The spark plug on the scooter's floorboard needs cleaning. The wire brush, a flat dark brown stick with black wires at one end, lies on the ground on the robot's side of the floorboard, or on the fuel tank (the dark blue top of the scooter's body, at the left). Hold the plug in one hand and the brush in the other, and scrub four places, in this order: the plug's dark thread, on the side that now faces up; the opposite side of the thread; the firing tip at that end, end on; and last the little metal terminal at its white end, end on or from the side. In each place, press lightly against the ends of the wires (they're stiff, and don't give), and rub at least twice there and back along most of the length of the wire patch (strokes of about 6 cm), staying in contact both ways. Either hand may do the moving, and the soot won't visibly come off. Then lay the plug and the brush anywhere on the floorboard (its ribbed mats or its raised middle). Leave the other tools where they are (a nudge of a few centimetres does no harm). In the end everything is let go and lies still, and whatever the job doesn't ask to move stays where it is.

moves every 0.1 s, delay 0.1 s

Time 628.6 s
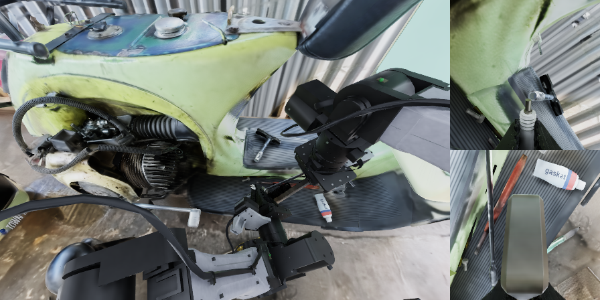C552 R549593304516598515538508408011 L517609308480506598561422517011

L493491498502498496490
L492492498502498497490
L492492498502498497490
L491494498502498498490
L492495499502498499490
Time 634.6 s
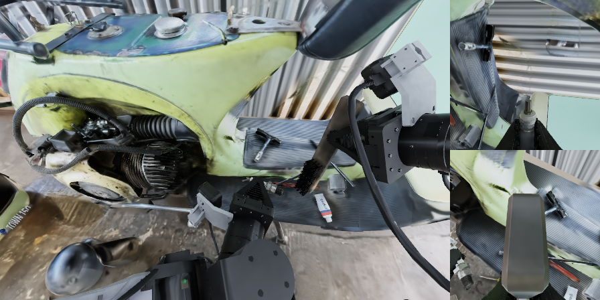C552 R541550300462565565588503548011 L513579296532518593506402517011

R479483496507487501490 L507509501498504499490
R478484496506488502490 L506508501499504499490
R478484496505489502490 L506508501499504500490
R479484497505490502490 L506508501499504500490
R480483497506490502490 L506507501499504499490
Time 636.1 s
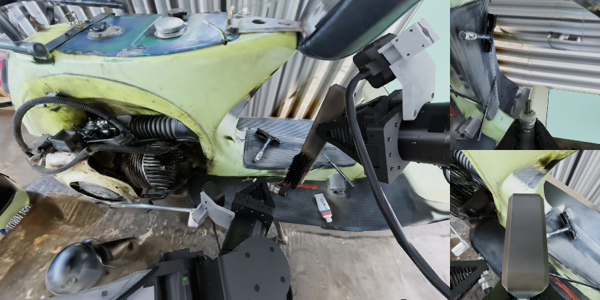C552 R533545298453560565580499560011 L515580296536519591504402519011

R499500498
hold
hold
hold
hold
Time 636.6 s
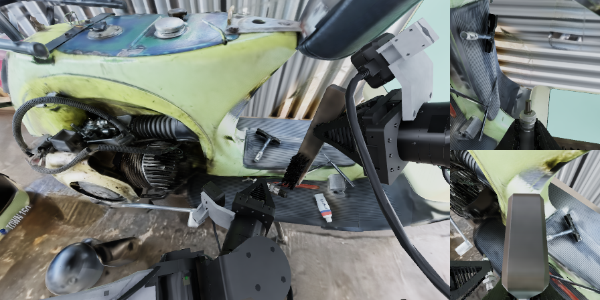C552 R532544298451560564579499562011 L515580296536519591504402519011

R501501495502502502490
R500501489503503503490
R499502485504503504490
R501504483504503504490
R502517493499505501490
R500530498494504498490
R499531501492503498490
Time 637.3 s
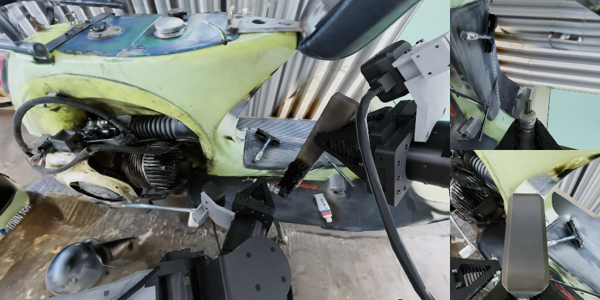C552 R531544293449554566578497563011 L515581296536519591505402519011

R498536502491503496490
R497535502491502496490 L500498500
R496536502491502496490 L500498500
R497536502491501496490 L500497500
R497531501492501496490 L500497500
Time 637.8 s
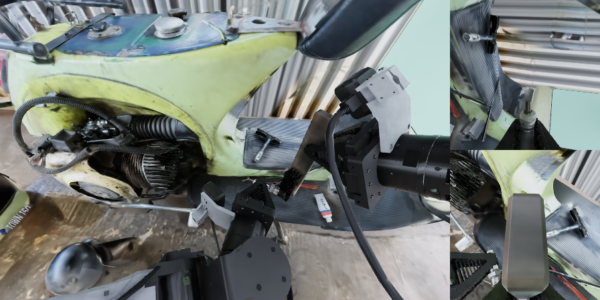C552 R530552295452560564579498562011 L515581296536520591506402519011

R497527500493501497490 L500497500
R498525500493501497490 L500497500
R499525499493501497490 L500497500
R499525499493501497490 L500497500
R500527499493501497490 L500498500
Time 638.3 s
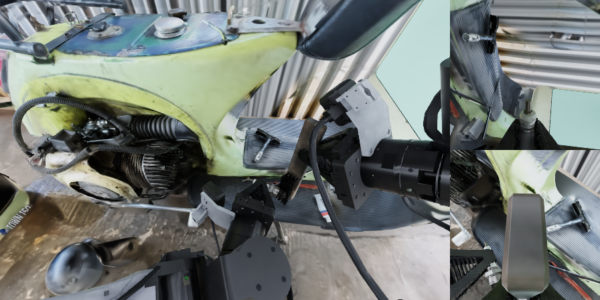C552 R529556295454563562579497562011 L515581296536520591506402519011

R500526498493501497490 L500498500
R501523498494501498490
R501520497494501498490
R501519497494501499490
R501518497494501499490
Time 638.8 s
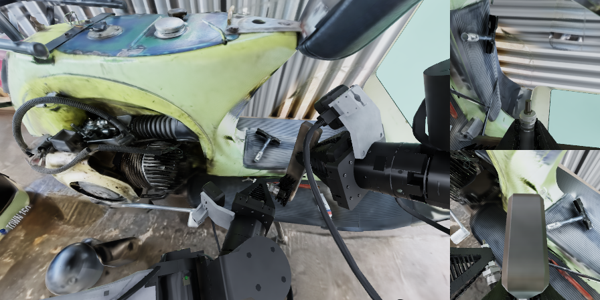C552 R529558296454564561579497562011 L515581296536520591505402519011

R501519497494501499490
R501516497494501499490
R501512496495501499490
R501507496496500499490
R501507496497500499490
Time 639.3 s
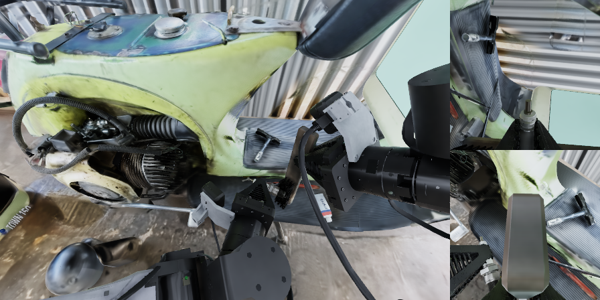C552 R529561296455566560579498561011 L515581296536520591506402519011

R500507496497500499490
R500506496497500499490
R500505496 L501498500
R500505497 L501498500
R500505497 L501498500
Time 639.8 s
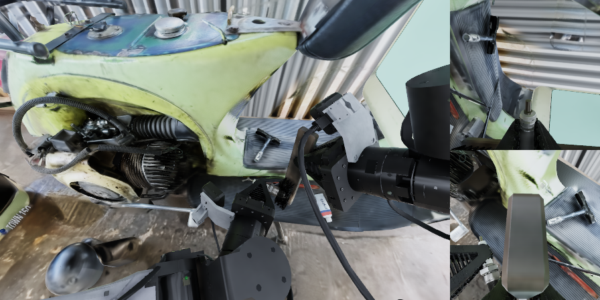C552 R529561296455566560580499560011 L515581296536520591506402519011

R500505497 L501498500
R500504497 L501498500
R500504497
R500504497 L501498501
R499502498
R499500498
R499500498
R499500498
R499499498
R499499498
R499499498
R499499498
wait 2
R498487500502499502490
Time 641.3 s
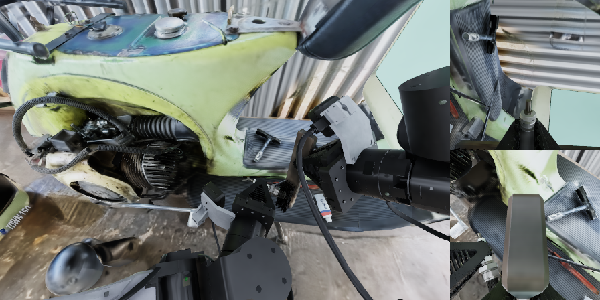C552 R530563296457568559580499560011 L515581296536520591506402519011

R496474502505499504490
R499456498509499507490
R502439494512499510490
R503441492512499511490 L498503500
R502444492512499512490 L496510500499500506490
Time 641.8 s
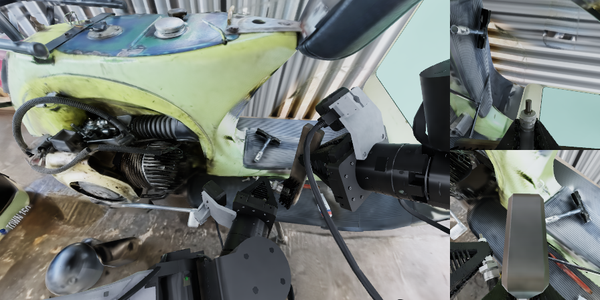C552 R531559295457567561580497560011 L516578296537516591500402518011

R500453493510499512490 L494517500498500510490
R498456494510499512490 L494518500498500510490
R497458496510499512490 L494518500498499510490
R497458498510499512490 L494517500498499509490
R497458498510499512490 L494516500499499509490
